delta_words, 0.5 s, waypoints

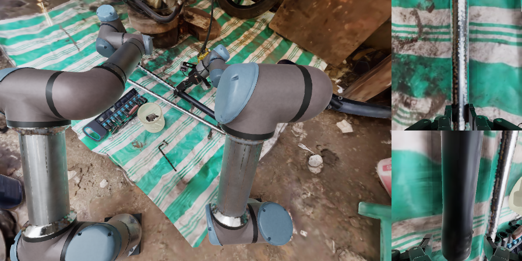R -46 718 573, -65 75 -11, -48 -52 -71, 72. L -311 713 759, 8 98 18, -58 19 -79, 26. Camera 766, 6 91 42, 100 -7 0

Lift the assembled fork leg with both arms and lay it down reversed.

R up 1 away 1 tipaway 0 close 68 L right 1 up 10 away 2 tipright 1 close 26
